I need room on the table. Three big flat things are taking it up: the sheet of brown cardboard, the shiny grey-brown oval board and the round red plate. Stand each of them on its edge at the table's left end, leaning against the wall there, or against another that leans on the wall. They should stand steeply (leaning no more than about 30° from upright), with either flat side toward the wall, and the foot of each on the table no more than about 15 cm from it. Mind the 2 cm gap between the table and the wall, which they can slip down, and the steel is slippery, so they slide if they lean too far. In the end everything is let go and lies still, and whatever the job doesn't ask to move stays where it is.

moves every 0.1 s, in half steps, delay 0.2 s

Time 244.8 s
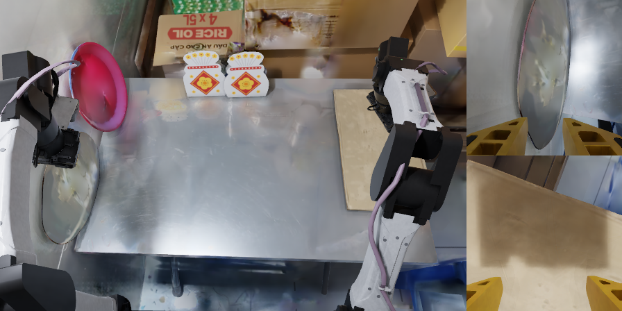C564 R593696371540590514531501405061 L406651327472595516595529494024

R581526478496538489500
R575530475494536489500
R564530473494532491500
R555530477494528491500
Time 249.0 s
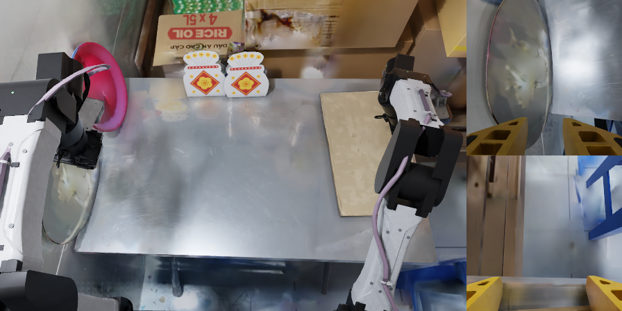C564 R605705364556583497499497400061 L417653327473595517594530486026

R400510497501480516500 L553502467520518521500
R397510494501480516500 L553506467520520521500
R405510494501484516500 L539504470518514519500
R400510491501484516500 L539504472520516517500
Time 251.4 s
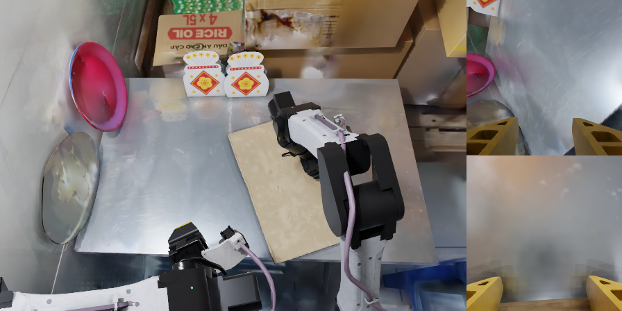C564 R548705348556582513525498403061 L471676294489563577536575445039

R414514456498504521500 L532512475527520503505
R409516450496506521500 L541514470531526502505
R420514454496504521500 L532512477527520501500
R420516456494504522500 L530512476527522501500
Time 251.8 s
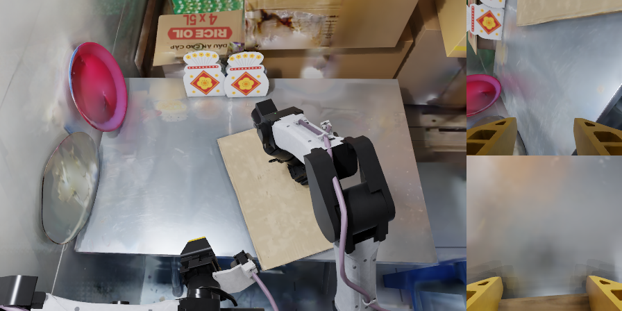C564 R540704344557581513525498403061 L477680287499555583524581447042

R422516454492506522500 L539516468528528499500
R419516452492506522500 L547528456533534504500
R423518460494506522500 L545532457536534505500
R439518471494506522500 L530514476529522501500
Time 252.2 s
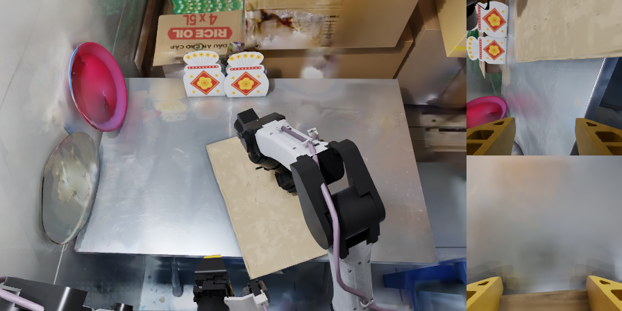C564 R532704340557581513524498403061 L483686281511547588513587452043

R462514481494506522500 L530514476529524501500
R477512486494506522500 L537522468531528500500
R479512488494504520500 L529520472527524503500
R490486490492504520500 L525526473530526506500
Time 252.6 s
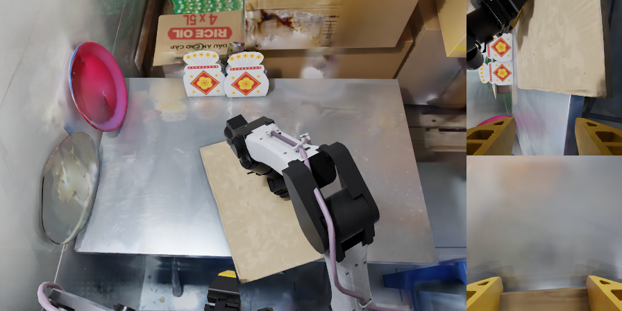C564 R528704337557581513524499403061 L489693274523538590503592461043

R498460490492504520500 L532532467531530504500
R498458492494502520500 L525526473530526506500
R507438505501492518500 L515518481530522508500
R518416511507480515500 L517514482527520505500
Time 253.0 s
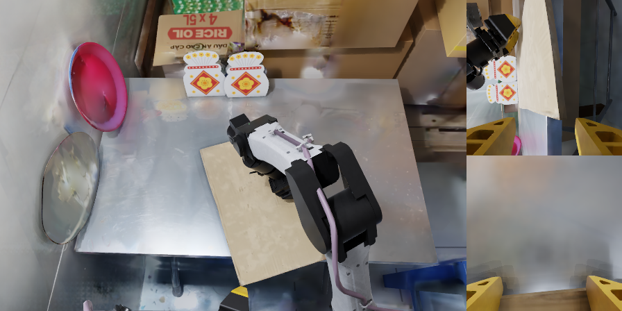C564 R529704335555583507521495402061 L494701269535529589495595470043

R538410507508466511500 L513506485523516504500
R551424498507456507500 L507494495519510502500
R555440491505448503500 L507484497514506497500
R559446487502444500500 L507486497509506494500
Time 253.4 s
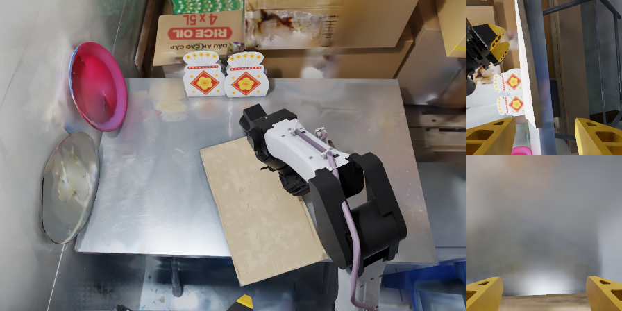C564 R534695335549586512528497404061 L495706266541524588488597479043

R557444487502440498500 L509486496507504495500
R555444487501438496500 L508486498507504497500
R550448486501438496500 L506488499507504495500
R548452485503438495500 L506492497506502497500
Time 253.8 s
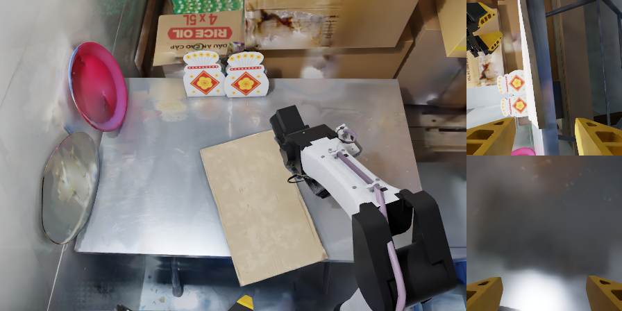C564 R544689332544586526549500413061 L496705266542521588489598482043

R546454483505436495500 L502496500
R543456481505436493500
R539460480507434493500
R531464484507436493500
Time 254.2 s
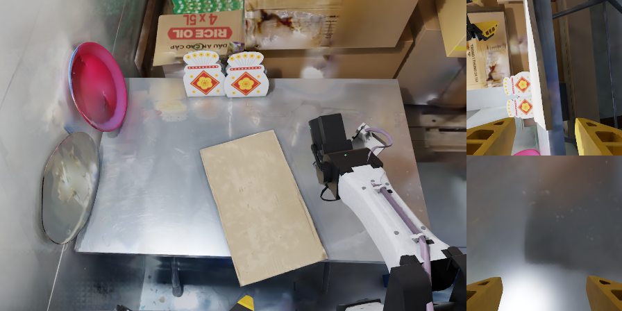C564 R555684329538584538569502428061 L496704266544518588489598485043

R516472489505448495500
R507474495507452495500
R505476495509458496500
R507472495509462496500
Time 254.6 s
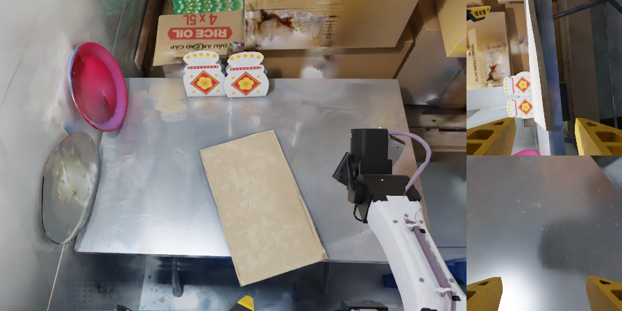C564 R562681325531582547584500445061 L496704266544518588490598485043

R504470499511466496500
R498472502512470498500
R498474500512472498500
R498474500512474498500
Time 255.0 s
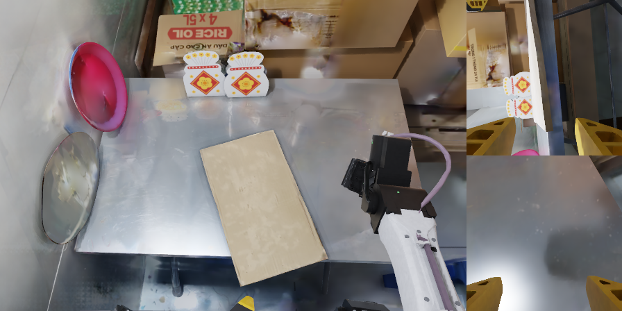C564 R566680323526581552590499457061 L496704266544518588490598485043

R500472502514474497500
R498472502514476497500
R495474505512480498500
R489476508512484498500
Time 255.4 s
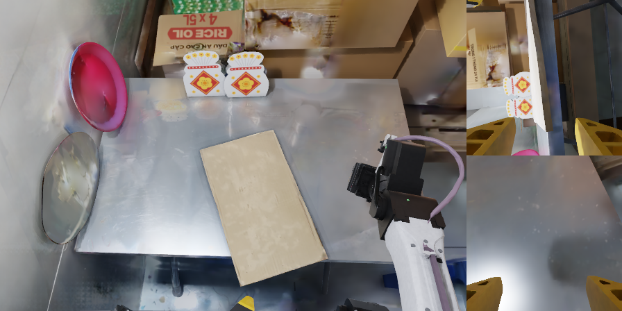C564 R568679322523581555593498464061 L496704266544518588490598485043

R489478508510488500500
R491478508510490500500
R491478508510492500500
R493480505510494500500
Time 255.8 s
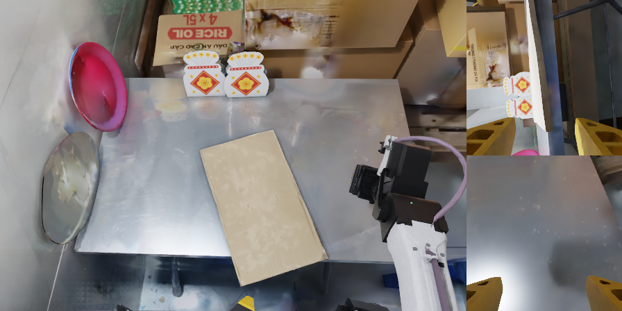C564 R568679322521580556595498468061 L496704266544518588490598485043

R497488505506496501500
R498496500
hold
hold
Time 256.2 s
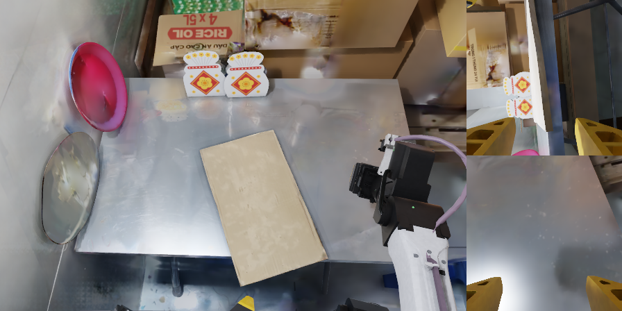C564 R567676323519577560596499471061 L496704266544518588490598485043

hold
hold
L507500513496504501500
L513500526494508503500
L511490555504514522500
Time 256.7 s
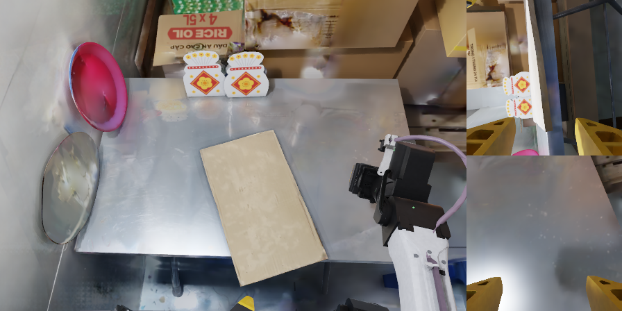C564 R567676323519577561596499471061 L497705265545518588494598483043

L510488573514518542500
L506500574523518557500
L509512568525518556500
L506528550523518557500
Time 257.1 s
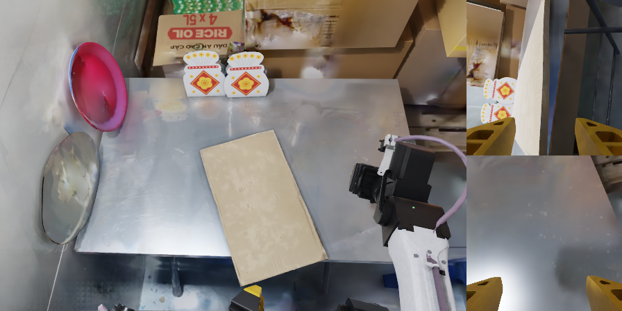C564 R567676323519577560596499471061 L503703272550520584511595471043

L505532534518516550500
L504520520510512533500
L500514510506508521500
L499508504503506514500
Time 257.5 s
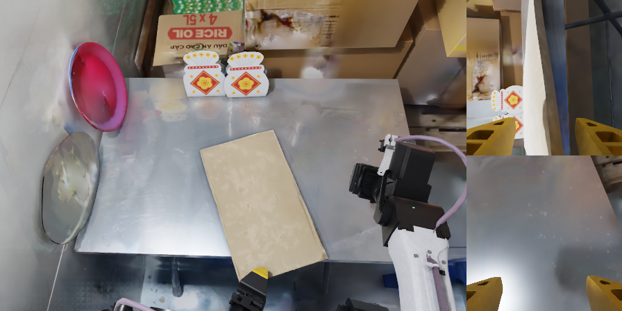C564 R567676323519577561596499471061 L505705280550522584493597478043

L499504504502504510500
L497498505501502506484
L497494505501502504484
L496490503500500502476
